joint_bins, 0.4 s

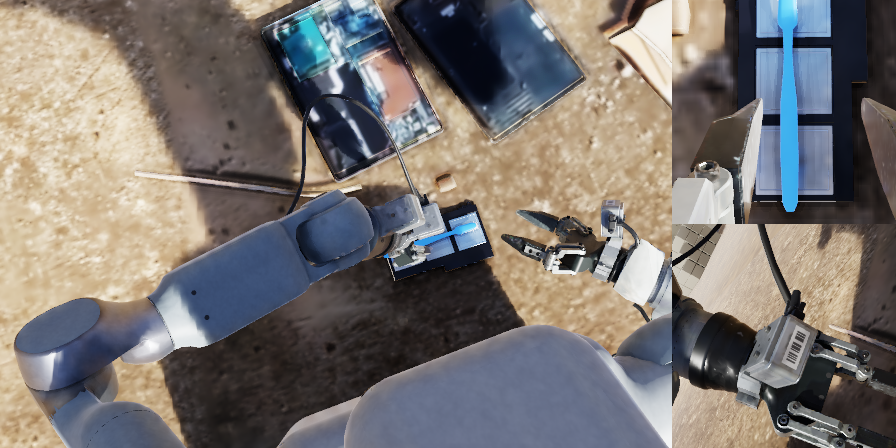R joints -81 8 -36 103 109 40 -52, 222 -230 298, 69 70 -19, 31 -52 -80, 101. L joints 18 -67 64 -94 -30 43 19, 262 -136 138, -7 -48 -87, -100 5 5, 40. Camera 130 62 1452, 15 -6 -99, -35 -94 0

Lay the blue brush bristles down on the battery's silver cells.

128 128 128 128 128 128 128 255 128 128 128 128 128 128 128 100
